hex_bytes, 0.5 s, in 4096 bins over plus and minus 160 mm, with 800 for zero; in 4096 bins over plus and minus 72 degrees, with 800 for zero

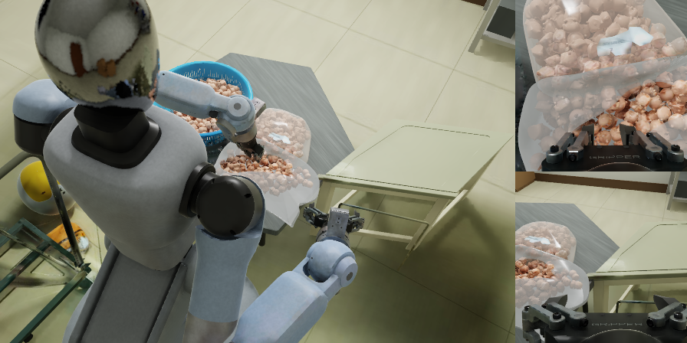R 214 1050 610, 18 59 79, 98 -1 -22, 103. L 5 1197 870, 16 97 20, 78 0 -62, 32. Camera 1263, 1 82 57, 100 -1 0

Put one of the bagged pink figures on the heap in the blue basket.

8008008008008008000007FB80998F7FF8017FFB39
